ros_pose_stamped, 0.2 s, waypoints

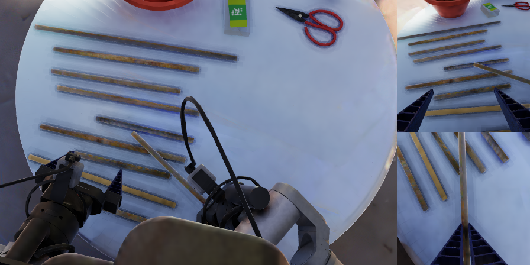R 219 -15 51, 11 43 -90, 85 -51 -15, 11. L 243 222 122, 80 -12 -59, -15 -99 0, 103. Camera 136 -15 1143, 21 5 -98, 21 -98 0
right_pose: {position: {x: 0.2189, y: -0.0152, z: 0.0514}, orientation: {x: -0.856, y: -0.464, z: -0.153, w: 0.168}}
right_gripper: {position: 0.0110}
left_pose: {position: {x: 0.2425, y: 0.2219, z: 0.1224}, orientation: {x: 0.889, y: -0.067, z: 0.452, w: 0.032}}
left_gripper: {position: 0.1034}

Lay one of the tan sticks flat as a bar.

right_pose: {position: {x: 0.2418, y: -0.0360, z: 0.0503}, orientation: {x: -0.879, y: -0.421, z: -0.163, w: 0.154}}
right_gripper: {position: 0.0000}
